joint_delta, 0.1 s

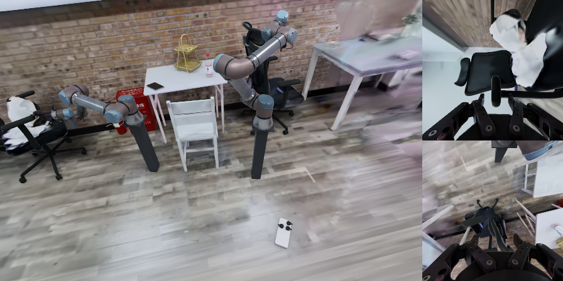R joints 44 -127 110 -95 -70 -41, 377 -601 1092, 50 -1 -87, 0 100 -1, 88. L joints 168 -14 67 -233 -61 -90, -80 1453 711, -31 95 -1, 0 -1 -100, 62. Camera -1279 -377 1671, 72 15 -68, 14 -99 -7

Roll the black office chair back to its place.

L481471588442519500499
